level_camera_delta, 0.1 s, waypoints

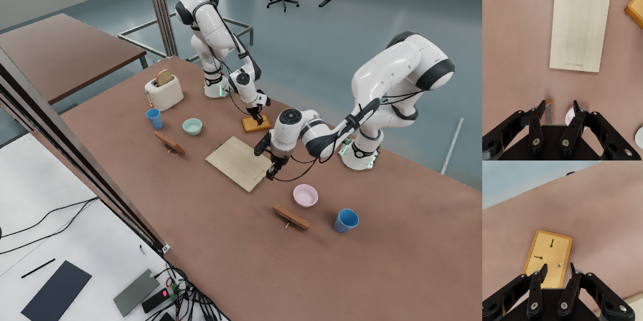R 94 985 1052, 26 95 16, 50 1 -87, 55. L 145 853 574, -4 100 5, 59 -2 81, 66. Camera 1056, -1 80 60, 100 1 0

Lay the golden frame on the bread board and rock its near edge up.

R503512502500501499501 L500500499500500499499
